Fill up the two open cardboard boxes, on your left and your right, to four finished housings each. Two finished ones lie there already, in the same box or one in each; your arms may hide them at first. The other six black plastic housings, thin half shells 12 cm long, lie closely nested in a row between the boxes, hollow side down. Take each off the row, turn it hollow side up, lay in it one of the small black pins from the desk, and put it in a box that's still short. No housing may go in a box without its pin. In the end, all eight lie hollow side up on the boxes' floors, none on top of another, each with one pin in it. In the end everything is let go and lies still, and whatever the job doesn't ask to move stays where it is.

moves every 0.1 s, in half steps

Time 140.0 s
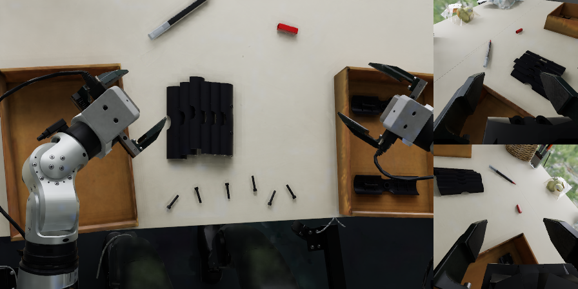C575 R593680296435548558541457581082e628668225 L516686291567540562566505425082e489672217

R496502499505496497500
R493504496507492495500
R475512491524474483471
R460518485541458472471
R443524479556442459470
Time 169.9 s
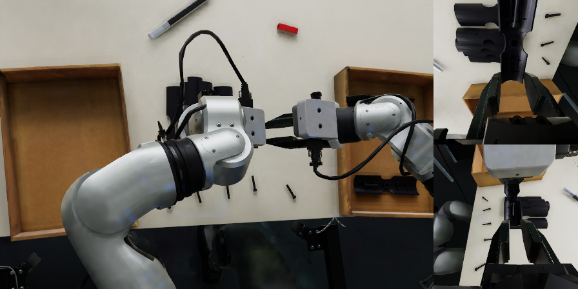C575 R557684278420560496495500600015e623649246 L533691277499600501506501400032e502635252

R512510509553446464517 L465500482
R502528511559438456513 L449500472498498500490
R491534512563432448507 L422500454
R492538517561432446500 L410502445496498499490
R494538519557432443500 L395502436494500501490
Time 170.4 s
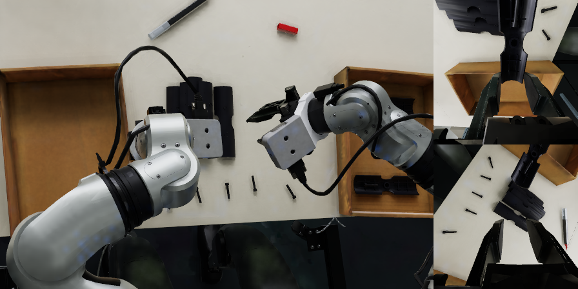C575 R555687280449586495440468574032e614644253 L515689270499600502512502401032e489631239

R496538520554430442500 L396504434494502501490
R496536520548428441500 L391504435494502501490
R497536524546428438500 L393506436494502501490
R499536524539428441500 L393506438494504501490
R500536527537430445500 L392506440494502501490
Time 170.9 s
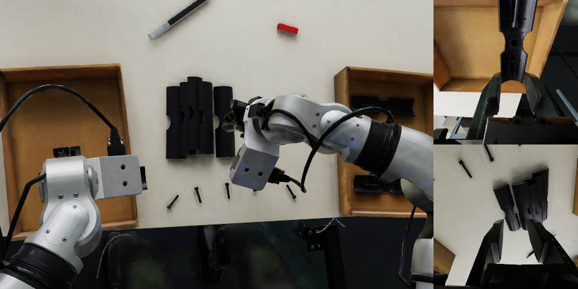C575 R550695282486599508402485516032e598641259 L489688257498600501516502401032e480627215

R507540526525452460500 L428522456494504499490
R511546527516470473500 L461538473494504499490
R513536523509490486500 L487536485494502499490
R511526517506496491500 L492522488
R512514513 L496512489
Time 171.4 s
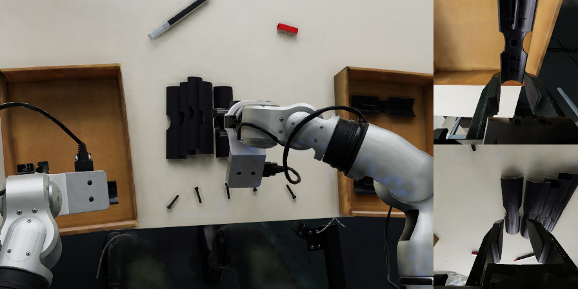C575 R550702285498599515400499497032e590642259 L482692254498600501514501401032e481627210

R508506508 L498510489
R507502508 L498510489
R507502506 L498510489
R507502506 L498506491
R507502506 L499504496
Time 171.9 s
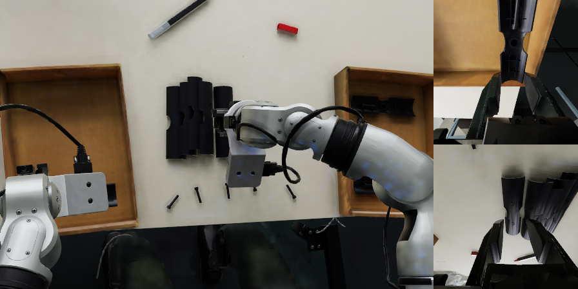C575 R550703285499599516400500497032e590643259 L482693252498600499515499401032e481627211

R507500508
R503500505
R503500503
hold
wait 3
R500516502 L500520502
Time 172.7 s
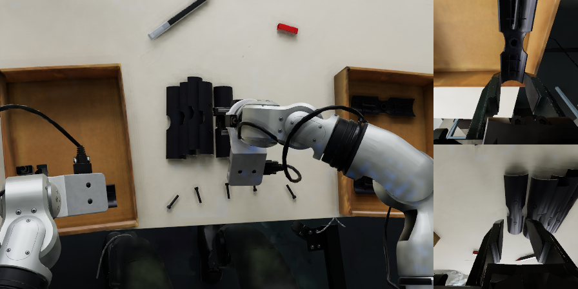C575 R551703286500599517400500497032e590643259 L481693252498600499515499401032e480627211

R499534504500498500500 L500538502
R499536504 L500548502
R501528504 L497548503
R501520504 L497546503
R500520502 L498542502
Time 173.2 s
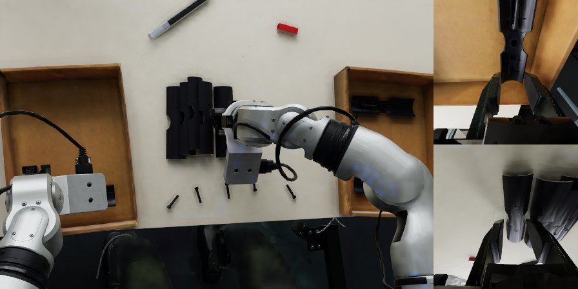C575 R551709287499599517400500496032e588646259 L481704253498600498514499401032e480630216

R500516500 L500532500
R500516498 L500524500
R501512496 L500514500
R501512494 L500510498
R501508496498500500482 L500506498500500498514
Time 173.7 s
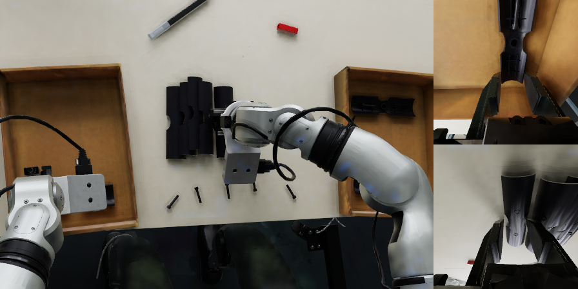C575 R551711287500599517400500496029e587647258 L481708253497600499514499401033e480631219

R501508496498500500482 L502502498500500498507
R499508494498500502489
R499508494498500500490
R499508494498500500490
R501506494
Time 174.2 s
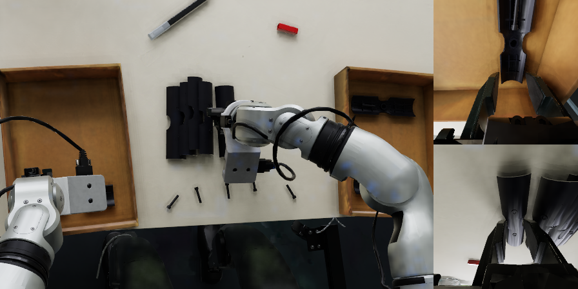C575 R551711287500598518400500497025e587647258 L481708253498600499514499401039e480632219

R499506494
R499508494
R501506494
R499506494
R499506494
R501506494
R499506494
R499506494
R501506494
R499506494
R501506494
R501506494
R499506494
R501506494
R499482494498500502490 L508460500502504490500
R500458492497500503490 L516420501507506479500
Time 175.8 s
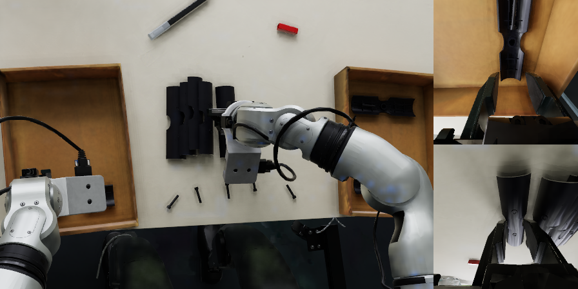C575 R551710287500598518400500497025e587647258 L481707253499600499514499401039e480631217

R499436487496512528490 L548404515516514456500
R496428483495522552490 L582412528521522439500
R493424476487532577490 L614438549527526424500
R482422469480532592490 L631458564531526417500
R482418471470532598490 L640470570532526411506
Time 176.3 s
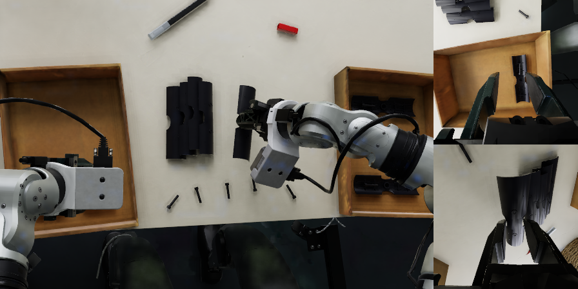C575 R555697284461591513411459522025e610644255 L502690261549586511501512401040e480630215

R481412475464528599490 L635472568532524411506
R483412476453526594490 L632468570534522411506
R488412481445526592490 L629464573534520411500
R493414486438530587490 L625460574535518414500
R498414491433532584490 L622456578538516412500
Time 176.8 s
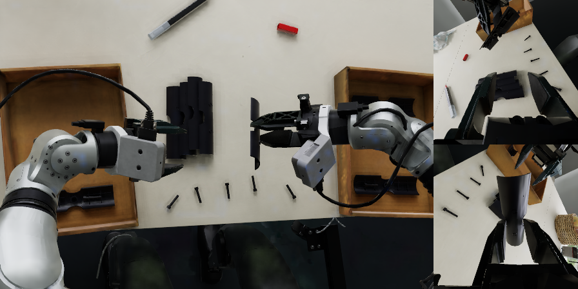C575 R555684279415552500460434563025e623650246 L533686274594533508496533406046e485647234

R499418494435530574490 L604460568532512427500
R503424497438528566490 L589462562529506441500
R502442498457520548490e513520476 L548472543519500469500
R500454498472512533490e510516482 L521484525511494486500
R500468502488506518490 L502492511504496499500
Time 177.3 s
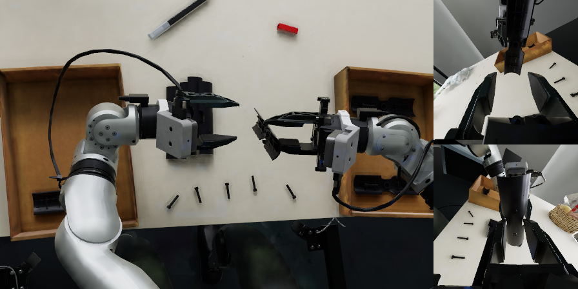C575 R556675277402519503494454588025e626654241 L548682283600501506505545411046e499664243

R498474502496502509490 L505494503
R498482502 L505498497
R500486502 L504498499
R500486502 L504496499
R500486502 L504496499
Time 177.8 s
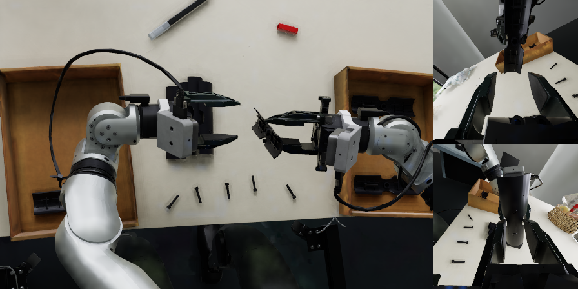C575 R556674278402517504496455589025e626655240 L549682283600501506505546411046e499663243

R500488502 L504496499
R500492500
R500496500
hold
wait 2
L524500501502502500500
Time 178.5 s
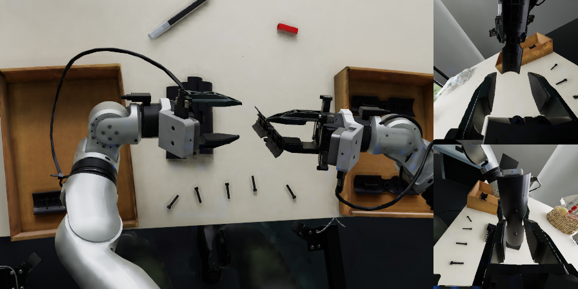C575 R556673278401516504496455589025e626654240 L549681282600501505504546411046e499663243

L549502502506502501500
L547504500
L531506497
L515502497
L511500498
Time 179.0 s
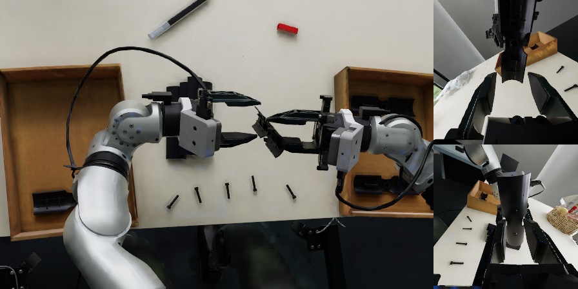C575 R555672278401516504496455589025e626654240 L556681283600502505503549413046e501663245

L506500499498502500476
L504500501498502500477
L504498501500500500487
L504498501500500498492
L502500498500500500492
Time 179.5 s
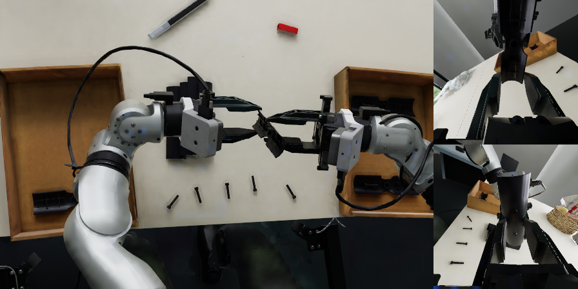C575 R556673278401516504496455589025e626654240 L556682283600502504502548412032e501663245

L502500500500500498492
R498498500500500500514
R500498500500500500513
R515504495503492495508 L475502494496496509490
R532510493505484487500 L448504495493492521490
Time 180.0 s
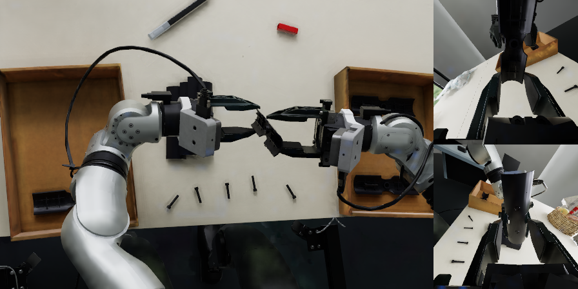C575 R557673277402518501492454588036e625654241 L554681283600504506503548412032e499660244

R530526486515462470500 L434516482483488551490
R520542482520446457500 L436522474475486568490
R513560478524436446494 L432534463469482585490
R515574477523432440494 L436546457464478590490
R517576477526430436494 L427548458463476594490
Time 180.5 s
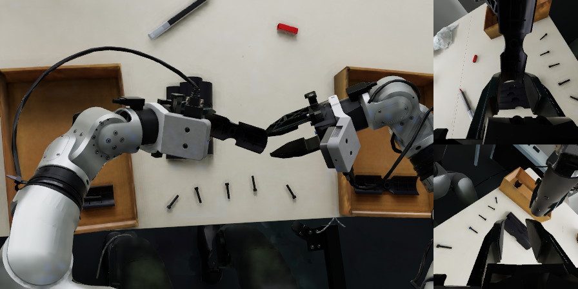C575 R558680272420549465442451565030e616652250 L538682280580557516495533406032e486636236

R519576478526430436500 L421548458463474596490
R523574478527430434495 L414544461465472597490
R523572480527430434500 L408538463467470597490
R524570483529430435495 L410532470470472590490e522484529
R528570484529428435500 L416526473474474582490e530492541
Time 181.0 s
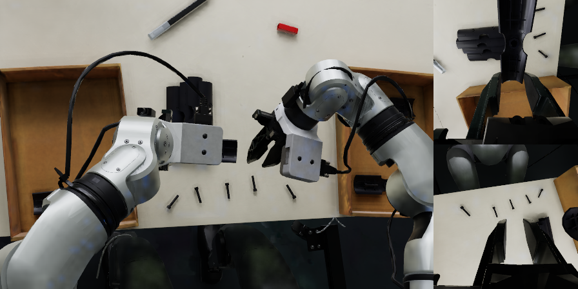C575 R558693267475583450403477510023e598649258 L523690272523597505499505400032e488626236

R531570482522442445500 L437512488485480558490
R532566486518458457500 L455500498493486540490
R528548494512480472500 L472498504500492520490
R519530498507492485500 L485500505502496511490
R516516501504498491500e494490501 L490498506
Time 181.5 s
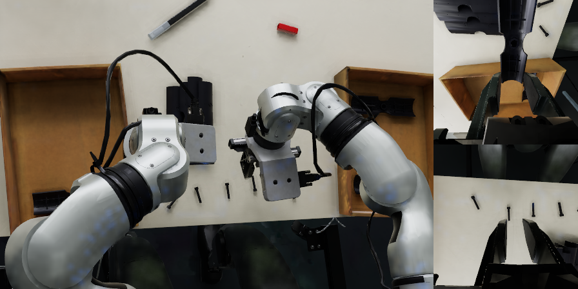C575 R560703264505589455401498485022e588649258 L516691270501600500506500400032e491625240

R514510503504500493500e494490501 L494498507
R511506505501500494500 L496498507
R510506502 L496498507
R509504504 L496498507
R509502504 L499498506
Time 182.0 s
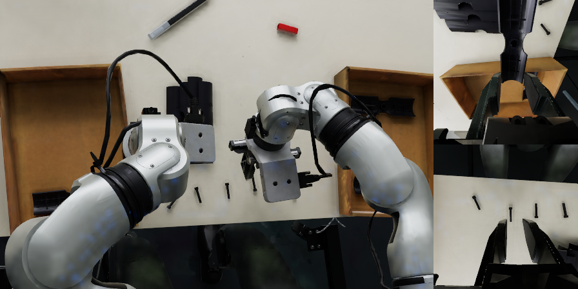C575 R561704263507589455401499484022e587648258 L516691271500600501507501400032e491625240

R507502504
R503500505
R501500504
hold
hold
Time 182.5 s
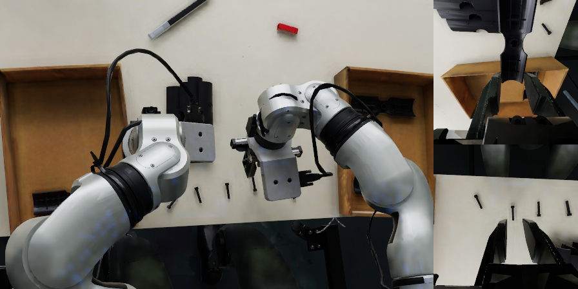C575 R562704264507589456401501485022e587648258 L516691271500600501506501400032e491625240

hold
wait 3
R504518493500500500495
R505536485500500500495
R507538485
R508528492
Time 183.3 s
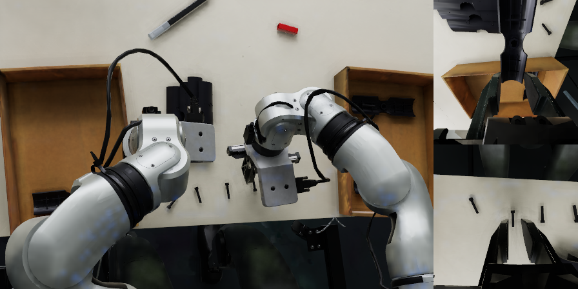C575 R562709262507589456401500485018e587650258 L516691271500600501506501400032e491625240

R505518495
R503516495
R503514497500500498495
R502512498500500498495
R502510498500500500485
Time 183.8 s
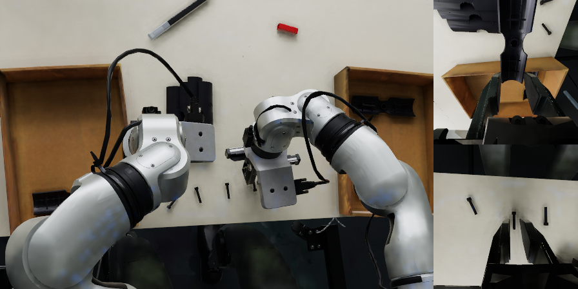C575 R563710262508590456401501484009e587651257 L516691271500600501506501400032e491625240

R500510498500502500487
R497510495e494498501
R499510496e494498501
R501510496
R501510494
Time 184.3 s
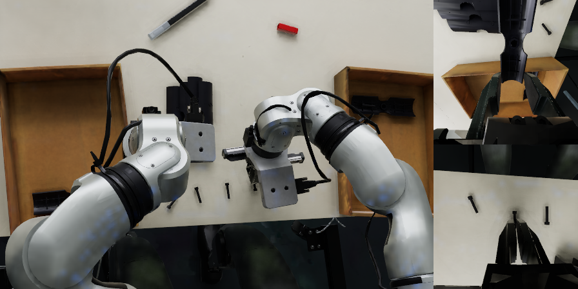C575 R563710262508590457402500483002e587649258 L516691271500600501506501400032e491625240

R497486497496512501499
R492462498495520503499
R482446500488538508499
R470444506483556513499
R459448509478574518499
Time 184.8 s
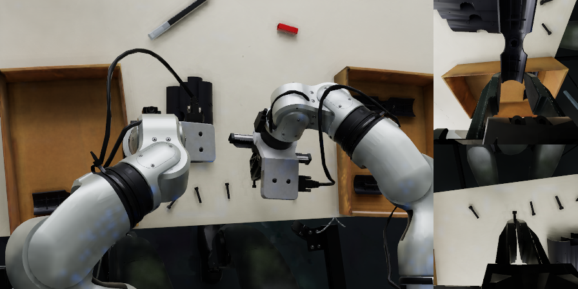C575 R560702263492587451401496510002e592644259 L516691271500600501506501400032e491625240

R453446516477584520499
R451446518475588521499
R449446519475590521499
R449446519475590521499
R449446519475590521499
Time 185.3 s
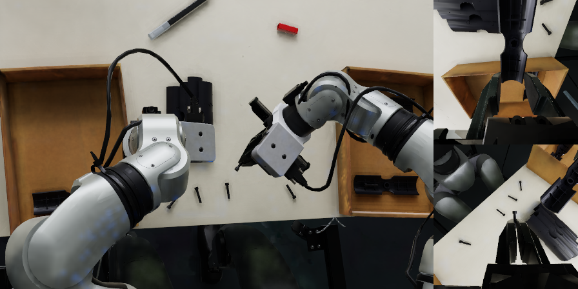C575 R551691268448575459430491571002e603637258 L516691271500600501506501400032e491625240

R449448518475590521499
R449450518475590521499
R446464511477584520499
R446478505478578518499e524512491
R461486500485550511499e513516495
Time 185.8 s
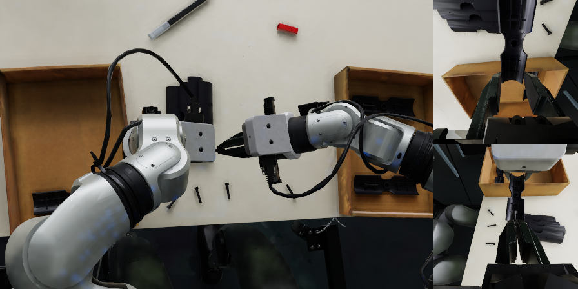C575 R542685272422562489484499599002e611634255 L516691271500600501506501400032e491625240

R480488500492526507499
R489486506501510504499
R493490503
R495492503
R496492501
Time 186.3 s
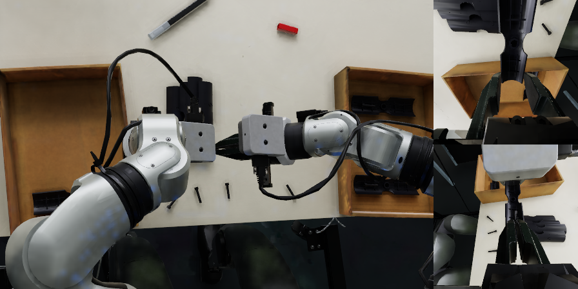C575 R539684272420560496496502600002e612635255 L516691271500600501506501400032e491625240

R496492501
R498494502
hold
hold
hold
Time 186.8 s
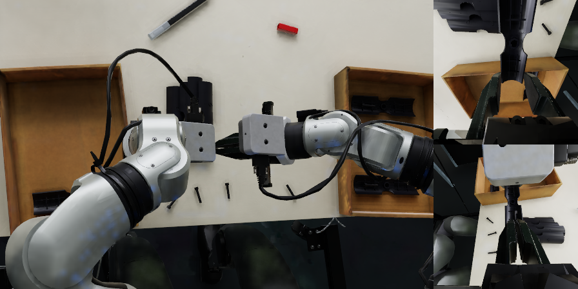C575 R539683272420559496496502600002e612635255 L516691271500600501506501400032e491625240

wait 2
R480510500
R461520500
R465522501
R484516507
R495508505
